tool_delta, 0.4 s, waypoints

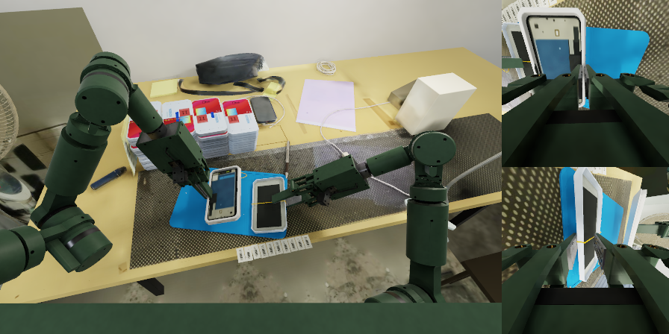R 82 554 340, -77 64 3, -64 -77 3, 26. L -114 516 343, 29 96 0, -96 29 -2, 3. Base. Head 0 50. Camera 588, 0 77 64, 100 0 0

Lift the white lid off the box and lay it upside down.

R500491486503500500502 L500500500500500500497 B500500500 E500500
